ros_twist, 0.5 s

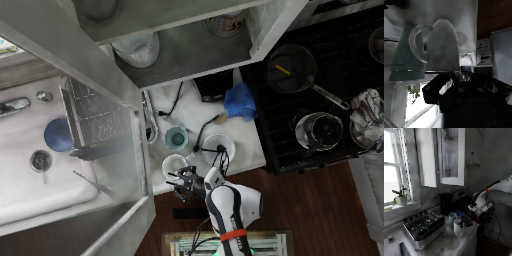R 400 186 147, 34 80 -49, -92 40 0, 28. Camera 499 82 1164, 7 -1 -100, -18 -98 -1

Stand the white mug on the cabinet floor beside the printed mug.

twist: {linear: {x: -0.001, y: 0.001, z: 0.001}, angular: {x: 0.00, y: 0.00, z: 0.00}}
gripper: {position: 0.000}
